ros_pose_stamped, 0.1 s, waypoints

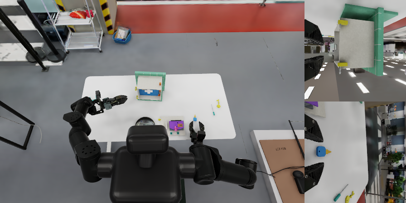R 384 -341 33, 95 -11 -29, -11 -99 0, 43. L 526 178 141, 34 -94 0, 1 0 100, 23. Camera -122 -30 1256, 49 1 -87, 1 -100 -1
right_pose: {position: {x: 0.3844, y: -0.3411, z: 0.0331}, orientation: {x: 0.801, y: -0.044, z: 0.596, w: 0.035}}
right_gripper: {position: 0.0429}
left_pose: {position: {x: 0.5258, y: 0.1780, z: 0.1413}, orientation: {x: 0.696, y: 0.126, z: 0.119, w: 0.696}}
left_gripper: {position: 0.0227}

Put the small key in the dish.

right_pose: {position: {x: 0.4012, y: -0.3417, z: 0.0216}, orientation: {x: 0.809, y: -0.050, z: 0.585, w: 0.043}}
right_gripper: {position: 0.0435}
left_pose: {position: {x: 0.5267, y: 0.1778, z: 0.1409}, orientation: {x: 0.695, y: 0.126, z: 0.122, w: 0.697}}
left_gripper: {position: 0.0232}
